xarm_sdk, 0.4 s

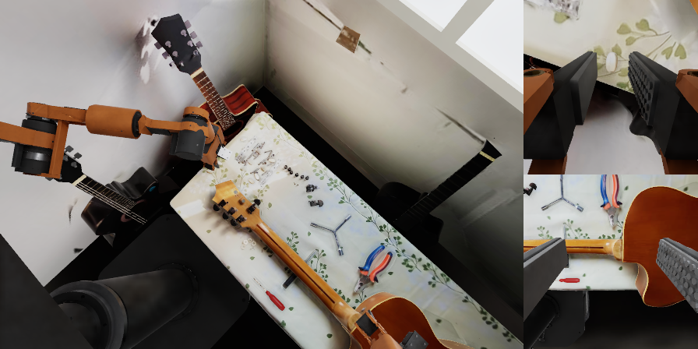R 377 -401 311, 24 2 -97, -1 -100 -2, 72. L 419 149 42, 0 -1 -100, -93 -37 0, 26. Camera 318 -137 979, 17 17 -97, 70 -71 0
right.set_servo_cartesian([377.5, -400.9, 310.9, -178.8, -14.1, -0.7])
right.set_gripper_position(843)
left.set_servo_cartesian([419.4, 149.1, 42.2, -179.9, -0.4, -68.0])
left.set_gripper_position(300)

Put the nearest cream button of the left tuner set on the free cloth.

right.set_servo_cartesian([377.5, -400.9, 310.9, -178.8, -14.2, -0.7])
left.set_servo_cartesian([418.2, 148.9, 37.7, -179.8, -0.2, -68.1])
left.set_gripper_position(315)
